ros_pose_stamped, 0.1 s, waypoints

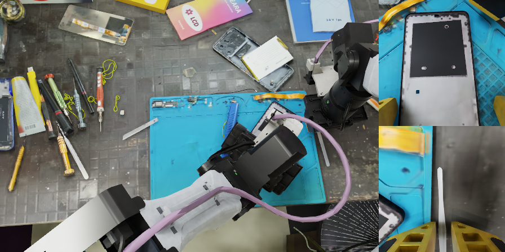R 324 -268 15, -2 0 -100, 8 -100 0, 14. L 277 -148 21, 48 -41 -77, -65 -76 0, 89. Camera 99 15 699, 33 -2 -94, -7 -100 0
right_pose: {position: {x: 0.3237, y: -0.2683, z: 0.0145}, orientation: {x: -0.999, y: -0.041, z: 0.009, w: 0.001}}
right_gripper: {position: 0.0138}
left_pose: {position: {x: 0.2771, y: -0.1480, z: 0.0209}, orientation: {x: 0.882, y: -0.327, z: 0.318, w: 0.117}}
left_gripper: {position: 0.0891}

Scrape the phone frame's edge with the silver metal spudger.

right_pose: {position: {x: 0.3234, y: -0.2691, z: 0.0147}, orientation: {x: -0.999, y: -0.042, z: 0.010, w: 0.004}}
right_gripper: {position: 0.0139}
left_pose: {position: {x: 0.2763, y: -0.1439, z: 0.0170}, orientation: {x: 0.887, y: -0.319, z: 0.316, w: 0.111}}
left_gripper: {position: 0.0880}
